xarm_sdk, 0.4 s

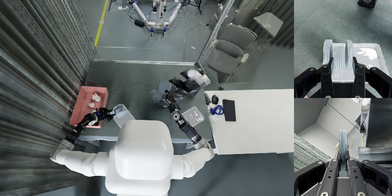R 494 -184 303, 95 32 1, 20 -56 -80, 11. L 390 237 129, 46 -63 -63, -78 -62 5, 43. Camera -15 -25 1223, 44 -1 -90, 1 -100 2
right.set_servo_cartesian([494.4, -183.6, 303.3, -89.1, -36.9, -71.6])
right.set_gripper_position(107)
left.set_servo_cartesian([389.8, 237.1, 129.4, 175.7, -51.1, -48.1])
left.set_gripper_position(408)

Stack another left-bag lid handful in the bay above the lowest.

right.set_servo_cartesian([499.2, -188.9, 301.0, -89.5, -37.6, -72.8])
right.set_gripper_position(0)
left.set_servo_cartesian([392.3, 246.1, 121.4, 179.9, -50.1, -50.5])
left.set_gripper_position(411)
